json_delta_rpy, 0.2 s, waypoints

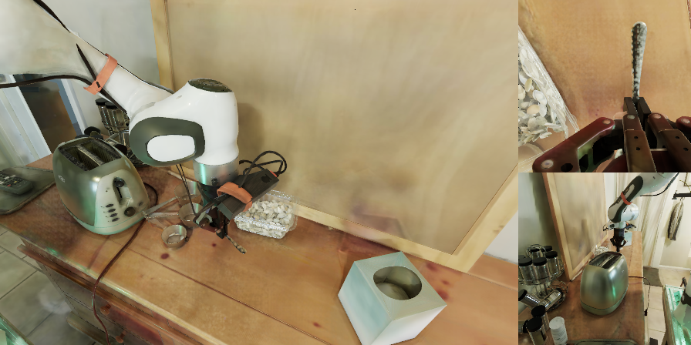R 428 -332 78, 1 -5 -100, -97 23 -2, 6. Camera 95 -571 544, 74 34 -58, 46 -89 6

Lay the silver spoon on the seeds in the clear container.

{"arm": {"position": {"x": 28.8, "y": -12.3, "z": 43.6}, "rotation": {"roll": -2.2, "pitch": -2.5, "yaw": -1.0}, "grip": 0.00}}
